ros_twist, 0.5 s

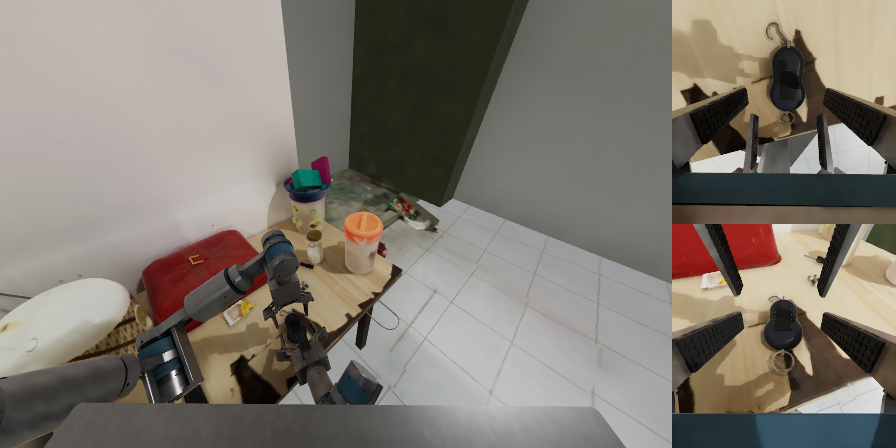R 399 131 64, 73 37 -57, 45 -89 0, 92. L 424 147 79, 0 0 -100, 44 -90 0, 92. Base. Camera 49 1 777, 79 0 -61, 1 -100 0

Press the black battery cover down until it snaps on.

finished: true
